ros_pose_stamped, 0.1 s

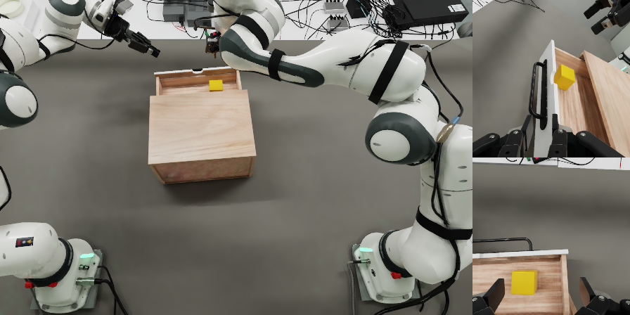R 624 -7 297, 29 3 -96, 6 -100 -1, 89. L 693 259 239, -26 -81 -52, -85 -6 52, 27. Camera -67 -1 1031, 39 -3 -92, -2 -100 2
right_pose: {position: {x: 0.6243, y: -0.0071, z: 0.2972}, orientation: {x: -0.988, y: -0.027, z: -0.149, w: 0.009}}
right_gripper: {position: 0.0890}
left_pose: {position: {x: 0.6927, y: 0.2587, z: 0.2390}, orientation: {x: 0.714, y: -0.501, z: 0.144, w: 0.467}}
left_gripper: {position: 0.0267}

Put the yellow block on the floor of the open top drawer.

right_pose: {position: {x: 0.6099, y: -0.0074, z: 0.2960}, orientation: {x: -0.991, y: -0.036, z: -0.128, w: 0.011}}
left_pose: {position: {x: 0.6927, y: 0.2586, z: 0.2392}, orientation: {x: 0.714, y: -0.501, z: 0.144, w: 0.467}}
left_gripper: {position: 0.0262}
